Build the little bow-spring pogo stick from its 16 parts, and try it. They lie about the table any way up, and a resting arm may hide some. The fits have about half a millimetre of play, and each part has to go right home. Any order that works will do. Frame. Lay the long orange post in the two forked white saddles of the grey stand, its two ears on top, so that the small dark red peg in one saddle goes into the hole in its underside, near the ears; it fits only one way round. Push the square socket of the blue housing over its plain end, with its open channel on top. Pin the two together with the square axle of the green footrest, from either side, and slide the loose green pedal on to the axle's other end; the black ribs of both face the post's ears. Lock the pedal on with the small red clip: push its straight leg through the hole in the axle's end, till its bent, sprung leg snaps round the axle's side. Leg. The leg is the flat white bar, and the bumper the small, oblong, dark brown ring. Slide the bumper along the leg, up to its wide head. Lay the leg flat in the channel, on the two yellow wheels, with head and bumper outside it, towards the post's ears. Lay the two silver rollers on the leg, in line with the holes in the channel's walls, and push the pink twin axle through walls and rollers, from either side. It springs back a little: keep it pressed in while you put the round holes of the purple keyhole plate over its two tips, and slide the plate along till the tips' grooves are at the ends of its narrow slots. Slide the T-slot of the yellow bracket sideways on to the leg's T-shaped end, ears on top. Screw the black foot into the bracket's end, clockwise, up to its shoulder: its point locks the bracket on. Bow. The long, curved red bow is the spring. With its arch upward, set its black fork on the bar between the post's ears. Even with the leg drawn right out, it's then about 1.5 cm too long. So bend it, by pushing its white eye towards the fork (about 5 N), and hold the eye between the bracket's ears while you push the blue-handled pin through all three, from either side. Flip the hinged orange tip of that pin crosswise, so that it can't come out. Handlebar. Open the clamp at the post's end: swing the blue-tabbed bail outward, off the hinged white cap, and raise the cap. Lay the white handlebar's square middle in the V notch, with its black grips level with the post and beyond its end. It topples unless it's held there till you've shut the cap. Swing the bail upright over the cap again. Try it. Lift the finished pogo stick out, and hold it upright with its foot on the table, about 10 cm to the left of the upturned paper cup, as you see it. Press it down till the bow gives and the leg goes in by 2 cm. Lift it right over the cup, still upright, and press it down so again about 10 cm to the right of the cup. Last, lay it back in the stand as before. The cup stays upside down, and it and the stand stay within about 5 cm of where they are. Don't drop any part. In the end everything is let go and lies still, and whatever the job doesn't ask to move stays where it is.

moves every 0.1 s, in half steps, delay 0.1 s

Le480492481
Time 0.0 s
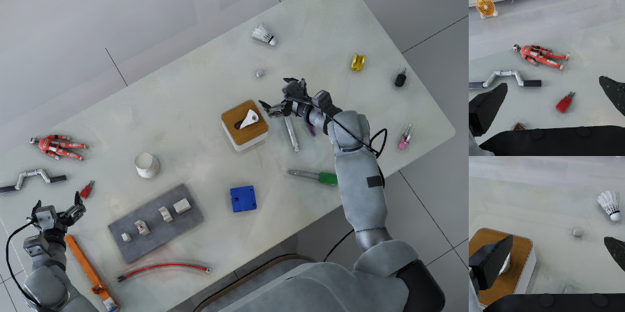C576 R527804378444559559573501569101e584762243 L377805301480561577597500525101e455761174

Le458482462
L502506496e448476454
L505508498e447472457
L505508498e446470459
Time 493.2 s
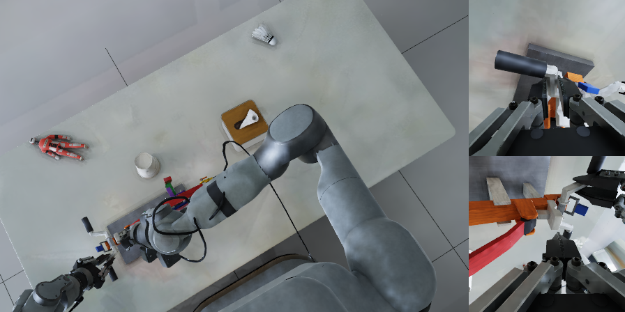C576 R421807272439579506434454440000e538720316 L415823256532585542419501559012e387685171

L502514496
L502514496
L501510498
L498504499
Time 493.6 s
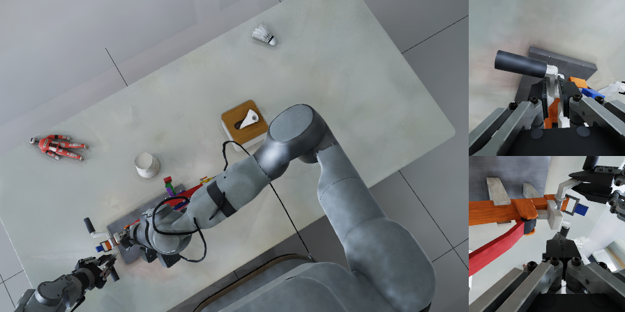C576 R421807272439579506434454440000e538720316 L416824256532585542419501559012e386686173

hold
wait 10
R502512501
R504522502
R505532504
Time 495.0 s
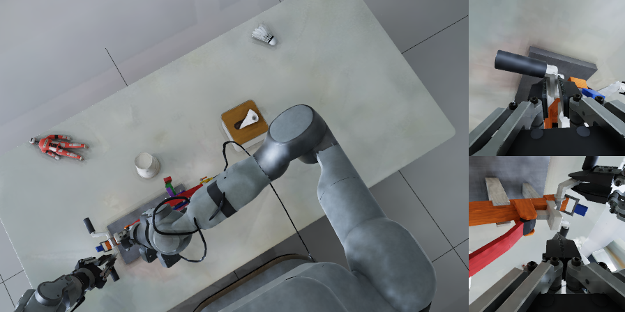C576 R420808272438579506435453440000e538721315 L416824256532585542419501559012e386686173

R507536503
R501532498e505528485
R493526491e500530480
R482508486
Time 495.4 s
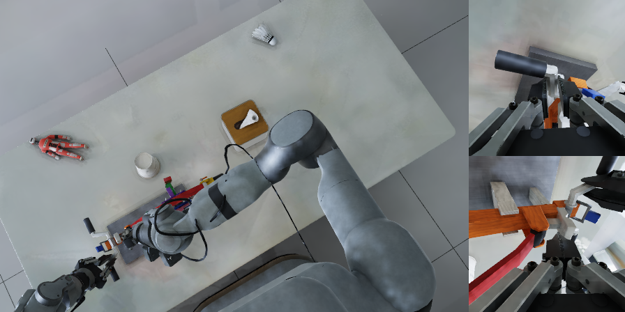C576 R421814272439579506434454440000e538724313 L416824256532585542419501559012e386686173

R477494488
R473492486
R473496486
R473502486e487522479
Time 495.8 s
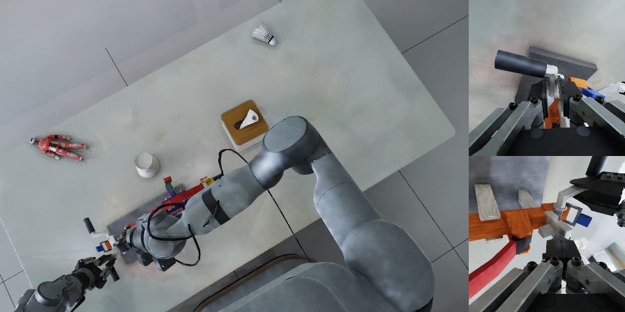C576 R416813269439579506435454440000e535726311 L416824256532585542419501559012e386686173

R475508487e489528476
R487506490
R494502498
R504488500
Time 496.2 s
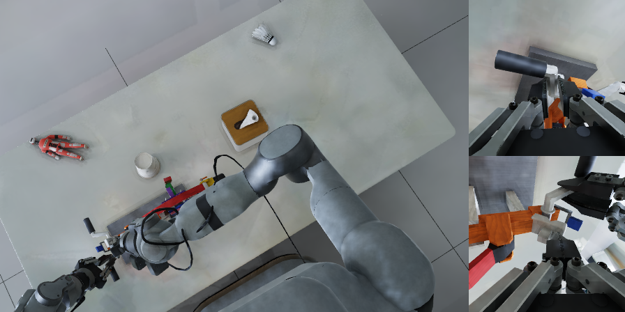C576 R413814268439579506434454440000e534729308 L416824256532585542419501559012e386686173

R514478497
R517470496
R516468498
R514486513e526506505
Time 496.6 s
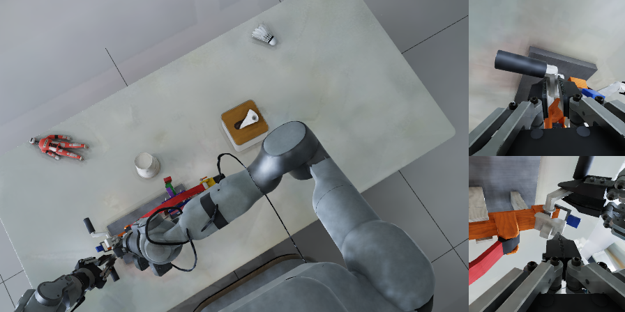C576 R417810267439579506434454440000e536728310 L416824256532585542419501559012e386686173

R513506530e532510503
R511514524
R501508509
R494504498
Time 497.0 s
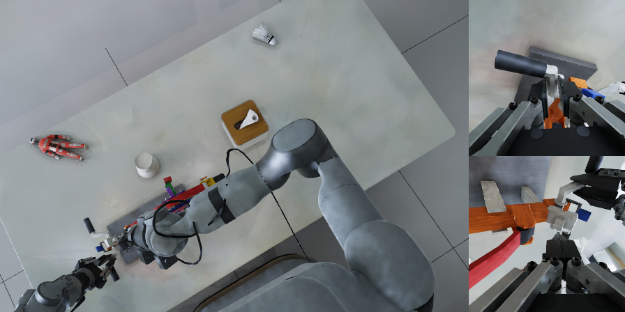C576 R418811271439579506434454440000e540729310 L416824256532585542419501559012e386686173

R493506495
R493508495
R490508493e497516486
R488510493e496520483
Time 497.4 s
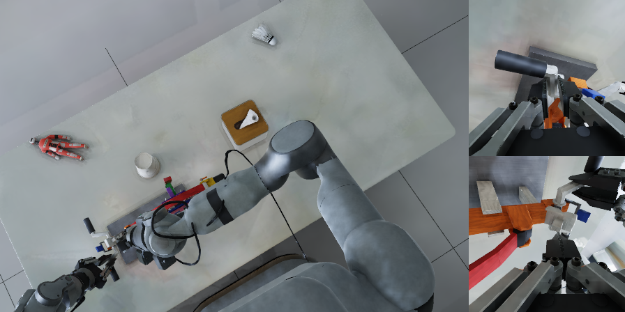C576 R417812271439579506435454440000e539730309 L416824256532585542419501559012e386686173

R485506489
R484502491
R490500493
R492504494
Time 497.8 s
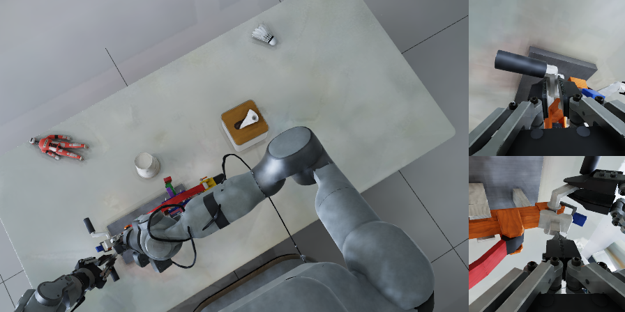C576 R415813269439579506434454440000e538732307 L416824256532585541419501559012e386686173

R489506495
R489506495
R492506494e499516487
R490510493e499518482
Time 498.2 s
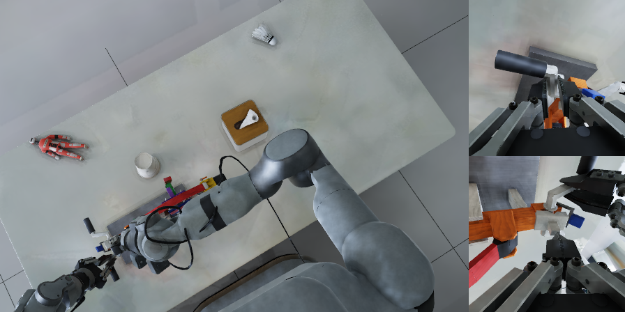C576 R413814269439579506435454440000e536733306 L416824256532585541419501559012e386686173

R492508492
R495504496
R498502499
hold
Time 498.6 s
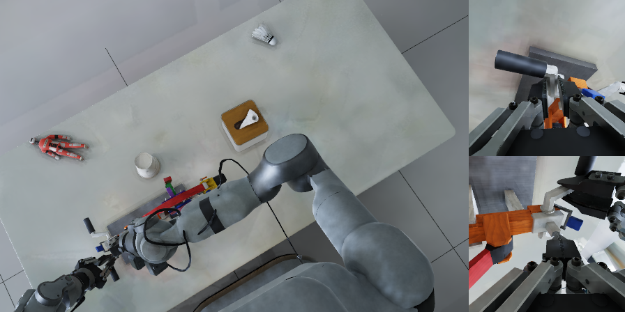C576 R412814268439579506435454440000e536735304 L416825256532585541419501559012e386686173

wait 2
R501504498
R501506498
R501508498
R503510499
R504510500
R504508500
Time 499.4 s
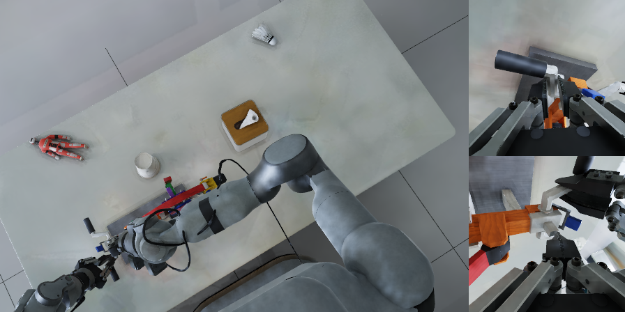C576 R411814268438578506435453440000e536735303 L416825256532585541419501559012e386686173

R504508500
R506508501e505508493
R506508501e507508494
R507508499
R506508501
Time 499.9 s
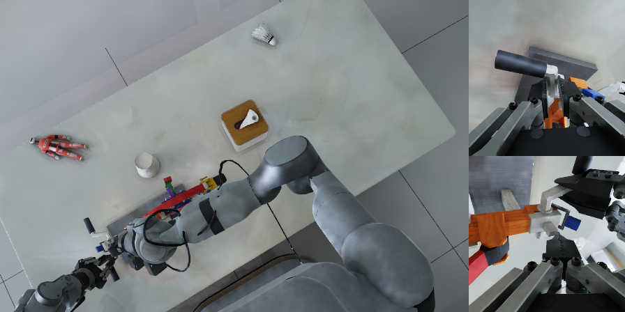C576 R411814268438578506435453440000e536736303 L416825256532585541419501559012e386686173

R506508501
R506508501
R506508501
R506508501
R506508501
R506508501
R506508501 L498502499499500502518
R506508501 L498502499499500502518
R506508501 L501502498500500500515
R506508501 L503502497500502500505
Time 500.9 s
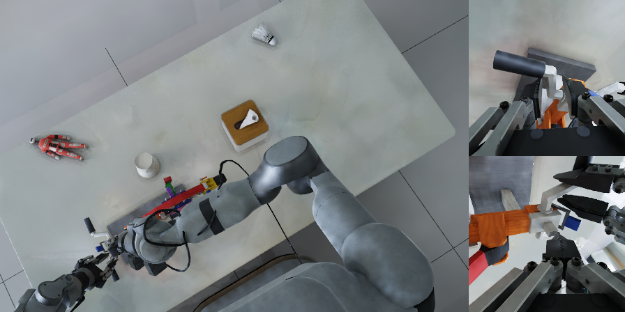C576 R411814268438578506435453440000e536736303 L415825256531585542419501559028e386686173

R506508501 L502502496
R506508501 L502502496
R506508501 L502502496
R506508501 L502502496
R506508501 L502502496
R506508501
R506508501
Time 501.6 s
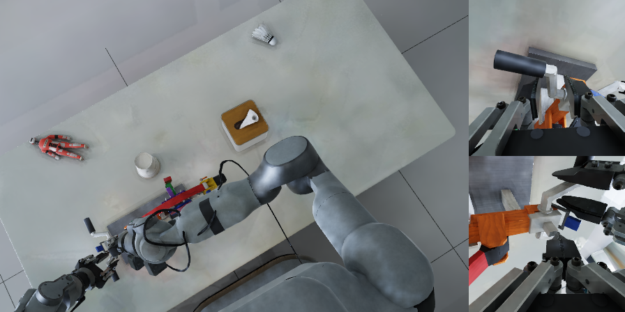C576 R411814268438578506435453440000e536736303 L415825256531585541420501559028e386686172

R506508501
R506508501
R506508501
R506508501
R506508501
R506508501
R506508501
R506508501
R506508501
R507508499 L494484493
R509508499 L489468484
R510508498 L479454482501500498500
R512508498 L477448483502500496500
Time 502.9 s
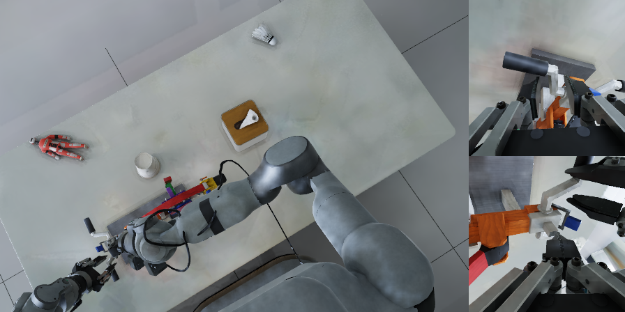C576 R411814267438578506435453440000e536736303 L414820252533586540420502560028e387684169

R511508500 L460460502506508485472
R509508499 L451474512507516475472
R509508499e509512493 L444492513503508488482
R509508499e510512491 L450502515504506491500
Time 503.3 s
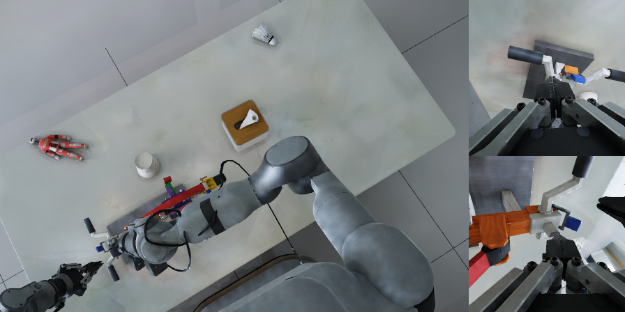C576 R412814267438578506435454440000e537736303 L407814253546580539426510566000e387683169

R509508499 L468502514505512483500
R508508501 L456508511502510486500
R508508501 L467514510502506490500
R508508501 L483516510502504494500
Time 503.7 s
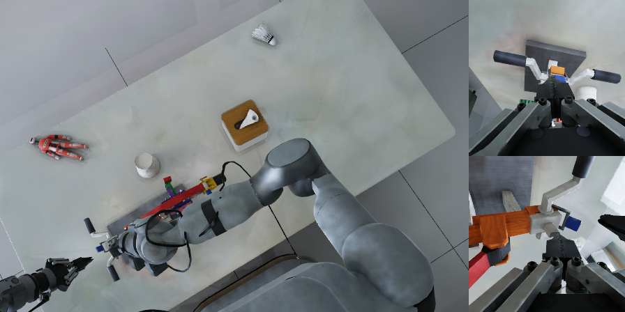C576 R412814267438578506435453440000e538737302 L402814256558572538433516572000e385687177

R508508501 L495516507500504496500
R508508501 L498514510500502496500
R508508501 L498514510502502494500
R508508501 L497514507502504494500
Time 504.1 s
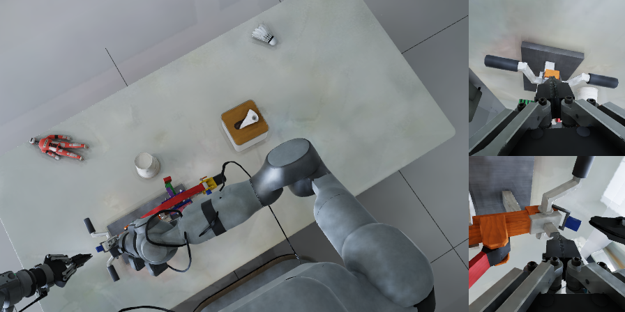C576 R412814267438578506435453440000e538738302 L402817257562569537436518574000e385690183

R508508501e508510492 L495512507
R508508501e508510492 L495506507
R508508501
R508508501
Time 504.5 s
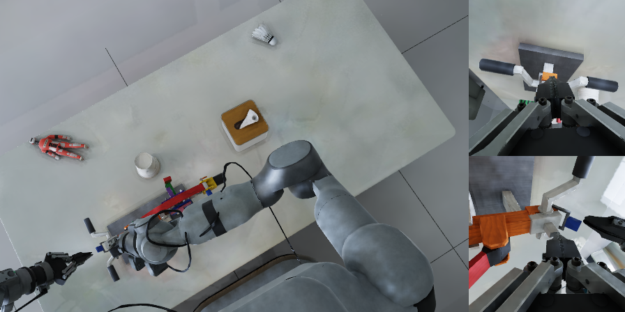C576 R412814267438578506435453440000e538739301 L402819258563569536437519575000e385692186

R508508501
R508508501
R508508501
R508508501
R508508501
R508508501
R508508501
R508508501
R508508501
R508508501
R508508501 L507502503
R508508501 L512504507
R508508501 L516504509
R508508501 L517504507
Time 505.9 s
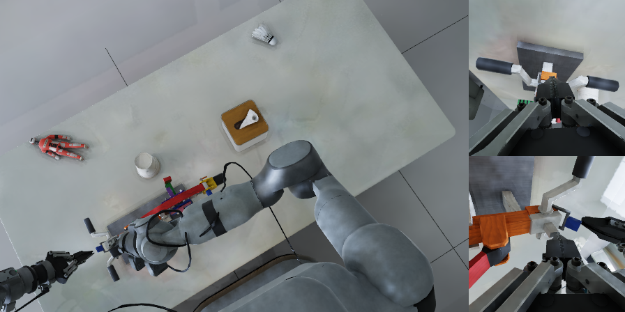C576 R412814267438578506435453440000e538739301 L403819259563569536436519575000e385692186

R508508501 L515500506
R508508501 L515494506
R508508501 L512488507
R508508501 L510486507
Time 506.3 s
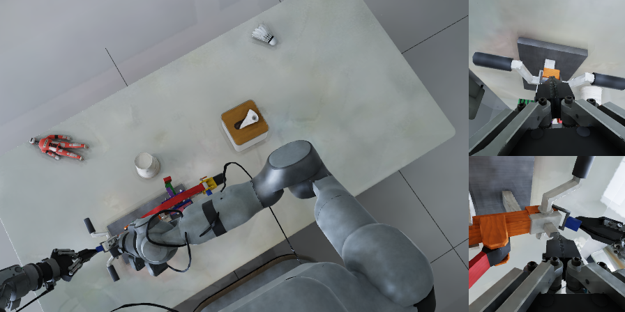C576 R412814267438578506435453440000e538739301 L406819260563569536437519575000e385692186

R508508501 L509488508
R508508501 L511488509
R508508501 L511490509
R508508501 L511490509
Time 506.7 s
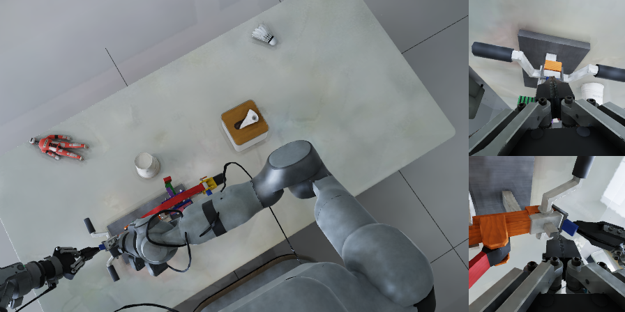C576 R412814267438578506435453440000e538739301 L408817262563569536437519575000e385691186

R508508501 L508494506
R508508501 L508494508
R508508501 L509496508
R508508501 L508496506
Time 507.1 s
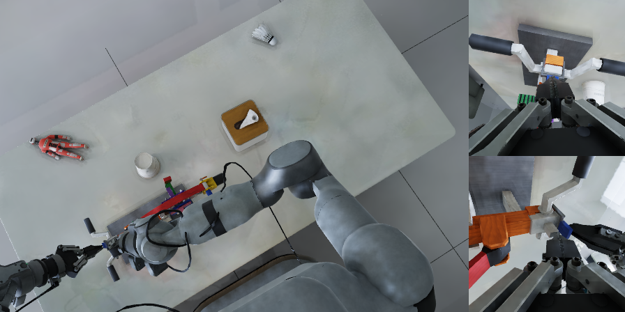C576 R412814267438578506435453440000e538739301 L410816263563569536437519575000e385690185

R508508501 L503496503
R508508501 L501496503
R508508501
R508508501
R508508501
R508508501
R508508501
R508508501
R508508501
R508508501
R508508501
R508508501
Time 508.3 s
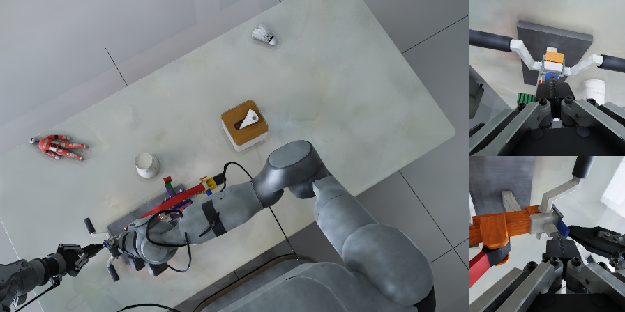C576 R412814267438578506435453440000e540738302 L410816263563569536437519575000e385690184

R508508501
R508508501
R508508501
R524466510 L486474487501494494500
R540424517 L469450476501490487500
R538416527498502499500 L472464479502484486532
R538432523496504500500 L490488489502480486532
R546452529494504498500 L508500486500482485526
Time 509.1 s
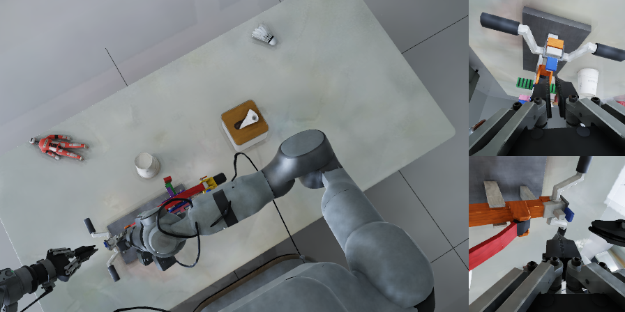C576 R423804272442581506431456442000e546735307 L409807262566560544432524569024e385688180

R526464516 L502504486499488491508
R526468520498504499500 L506504487500488489500
R546472524495504496500 L508500492502484486500
R554468536494506498500 L509506484500482485500
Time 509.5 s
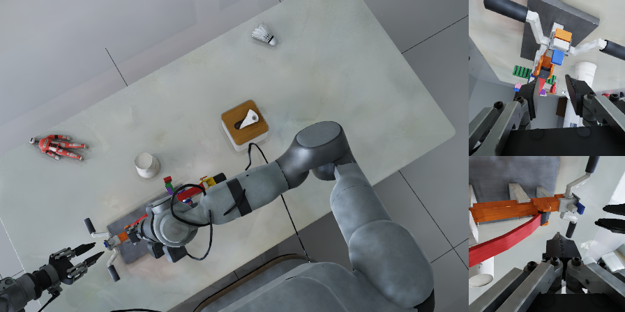C576 R432800276446584505428456446000e554732311 L411806262567552552428530562032e386690178

R529474523 L502506486498488490500
R531478518498502499500 L506508487498490490500
R548478525495504496500 L509504493500484485500
R558476538495506496500 L512506488501482483500
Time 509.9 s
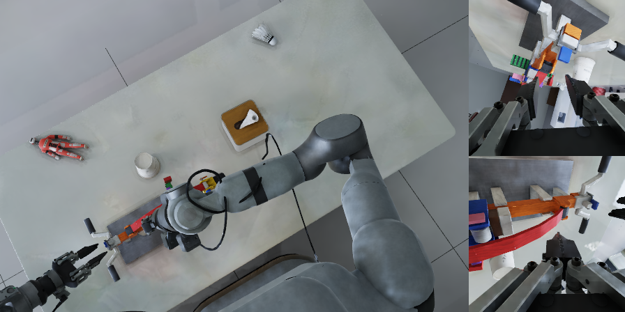C576 R442797282449586504425457450000e563730314 L413805262566545560425537555032e386691176

R529478523 L507508488499490491500
R530480522498504499500 L507508488499490491500
R548482525495504496500 L509504493500484485500
R558482538496506494500 L516508487499482482500
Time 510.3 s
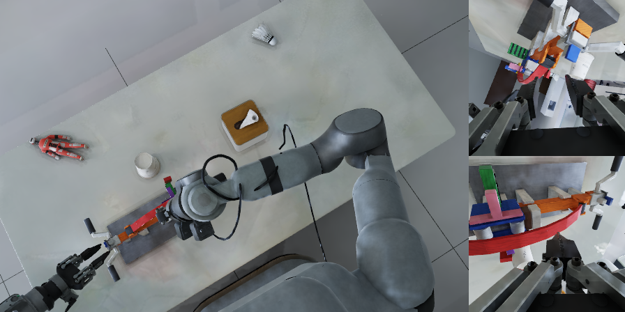C576 R452796287452588502422458453000e572726315 L416805262563537568424543548032e387693175

R531482524 L511508490499490491500e506514485
R532482522498504499500 L513508490499490491500e507516483
R547484527497504497500 L509504495502482486500
R557484540497506497500 L516508487499482482500
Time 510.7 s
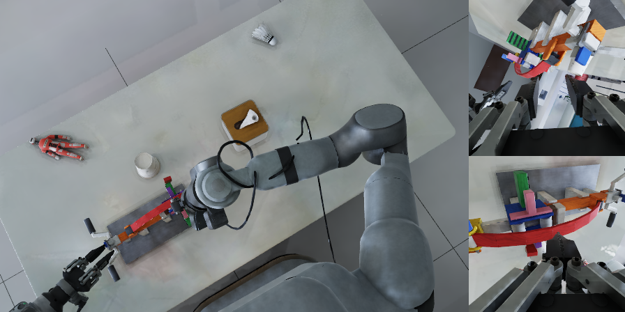C576 R463794292456590502419461457000e581722316 L418804262559530575423550540032e388696173

R532484522 L514510488498490488500
R534486523497504497500 L514508493500490489500
R545486526495504496500 L513506495502484486500
R556486542497506497500 L522508490501484483500
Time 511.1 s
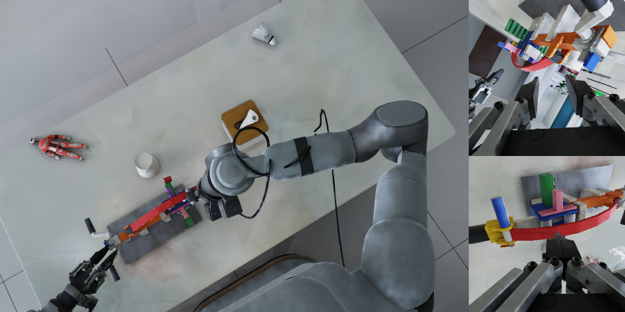C576 R473793298460591500416463461000e590718316 L421804262553523581425557533032e389699172

R534488523 L516508489498492488500
R534488523499504497500 L514508493500490489500e511520485
R547488527495504496500 L512506497502484486500e512524481
R557488540496506494500 L521510492502482481500
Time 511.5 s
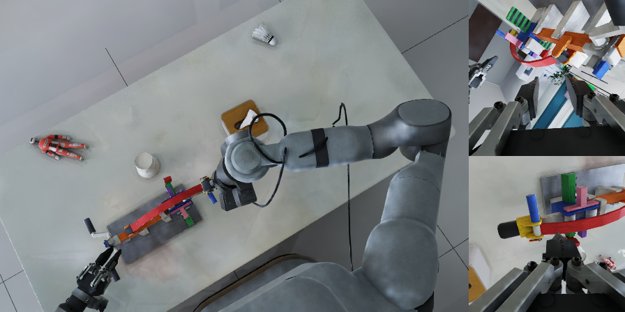C576 R483793302463593498413465465000e598713315 L424804262547517587428564527032e390702171

R532490527 L515508491498490488500
R532492527499504497500 L515510491498490488500
R547492531495506496500 L511506496502484486500
R558492542495508496500 L524510491501484483500
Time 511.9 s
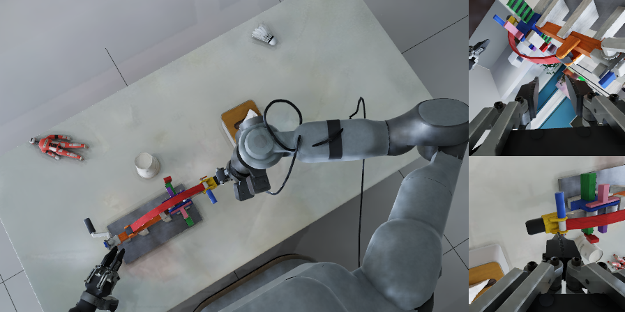C576 R493792308467594496411467469000e605709313 L426804263539511591432571521032e392706169

R533492529 L517510492498490488500e514520482
R534494528499504497500 L516510494500490489500e516522479
R546494531497504497500 L510506498502484486500
R560494543496508494500 L522510494502484481500
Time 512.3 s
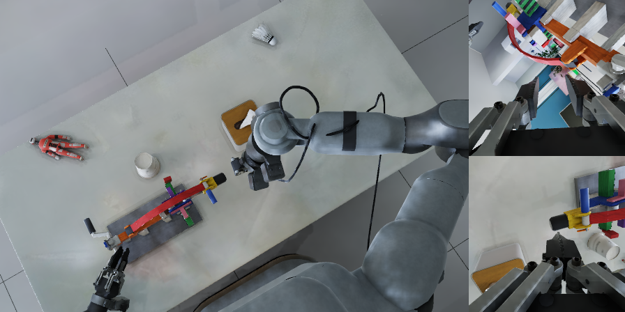C576 R504793313470595494409470473000e612704310 L429805263530506595438577515032e394710167

R534494528499506497500 L516508494500490489500
R533496529499504497500 L516510494500490489500
R546498531495504496500 L512508497502484486500e522528479
R560500543496508494500 L525512493501484483500e529534473
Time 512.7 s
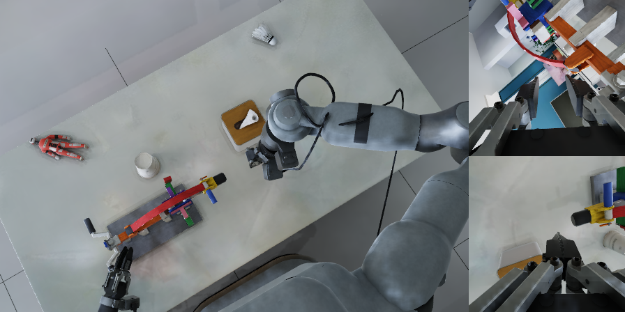C576 R514793318474596491407473477000e617700308 L432805264521501598444582511032e397715166

R536498528499506497500 L512510492498488488500
R534504528499506497500 L511510494500488489500
R544510530497504497500 L512510497502484486500
R560518539496506494500 L526512496502484481500
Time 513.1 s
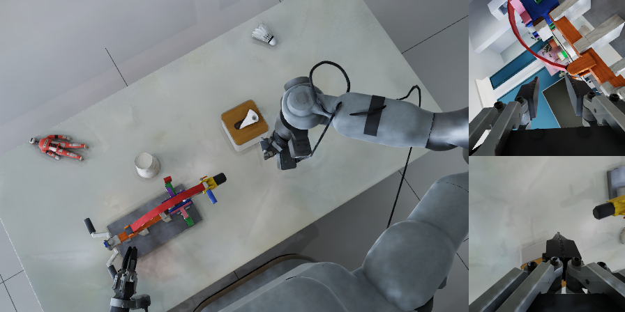C576 R524795324477597490405475481000e621697306 L434806264510498599452588507032e402720162

R534512521498504495500e506484501 L515510496500490489500e525522478
R508504506e500488504 L519510497502486486500e536530472
R494496498 L514514497503474477500
R493496497 L532520496504474471500
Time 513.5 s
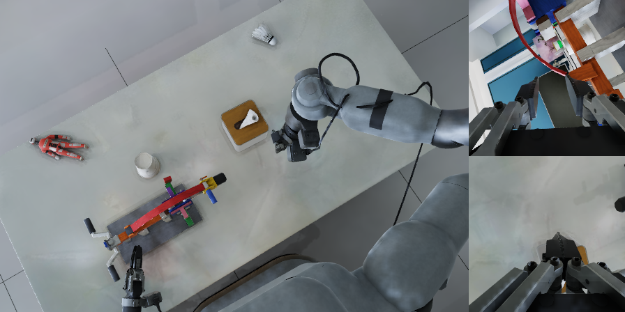C576 R529796327479597489404478483000e622695305 L437807265497495600463593503032e409728159

R494498498 L531520498503474473500
R494498498 L528524501503472473500e570550474
R494498498 L530526502503472473500e581552469
R494498498 L523534503503472473500
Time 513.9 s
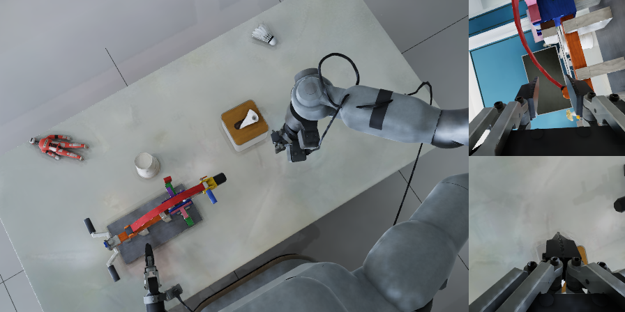C576 R528796327479597489404478483000e622695305 L443810267476495597482598501032e421738157

R494498498 L520540504503474473500
R494498498 L514528502500484485500
R496500498 L505522504498492495500e544518489
L493524510499494497500e541516491
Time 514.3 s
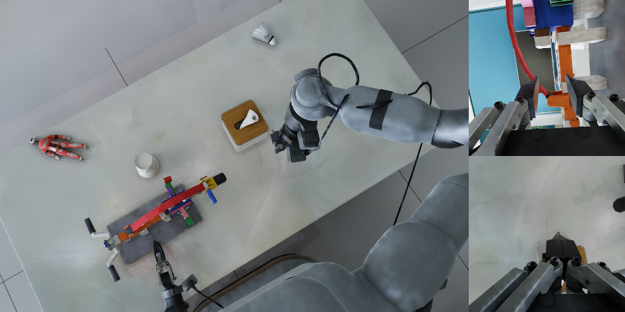C576 R528796327479597489404477483000e622695305 L445814269463497593494600501032e432745155

L492524509500494496500
Re498488504 L495524507499496497500
Re498488504 L497520507
L499516508499498497500e525510498
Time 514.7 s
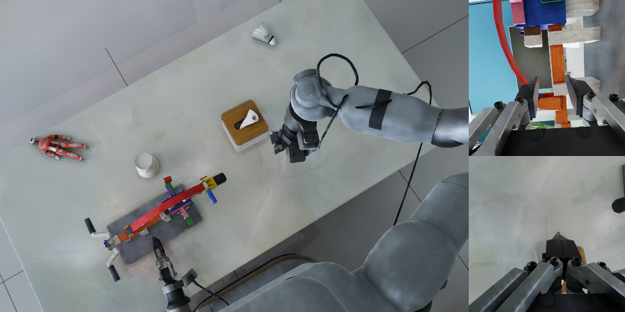C576 R528796327479597489404477482000e622694306 L444818272460497592497600502032e438748155

L497516507e528510495
L497518503499496497500
L497518501
L501512498
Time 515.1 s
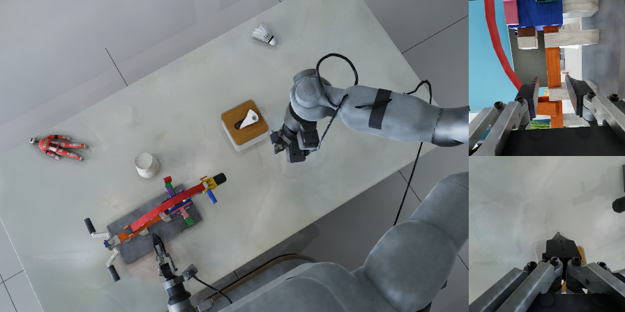C576 R528796327479597490404477482000e622694306 L444820274458498591499600502032e441750156

L499506497
L500504496
L500506496
L500506496
L500506496
L500504496
L500504496
L501504498
L501504498
L502504496
L502504496
L501504498
L501504498
L501504498
L502504496
L493502517
L487500531
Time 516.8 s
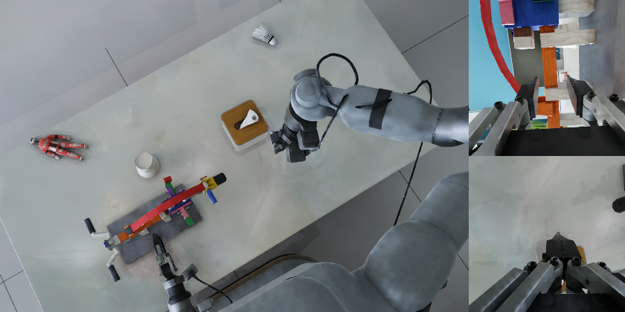C576 R528796327479597490404477482000e622694306 L443821275458498591499600501032e442751157

L485498535
L488500528
L491502520e511504500
L493502517e514504497
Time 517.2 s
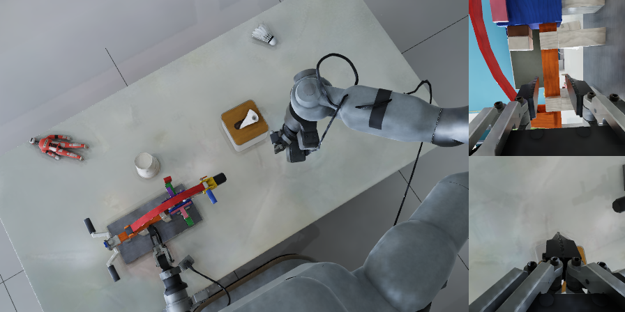C576 R528796327479597490404477482000e622694306 L441820282459498591498600502032e441752159

L492504509
L494504508
L495502511
L494502513
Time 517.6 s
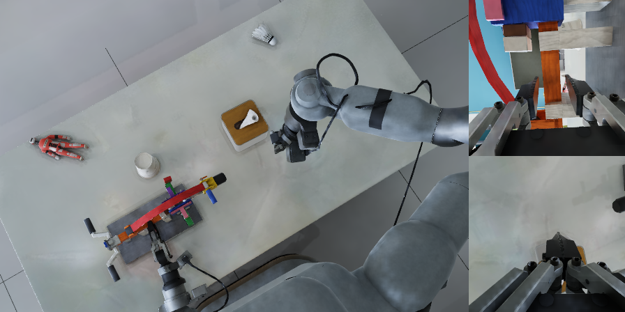C576 R528796327479597490404477482000e622694306 L439820284458498591499600502032e443752160

L495502511e514504497
L498502506498500499469e514502493
L498504495498498499469
L502502494500500500480
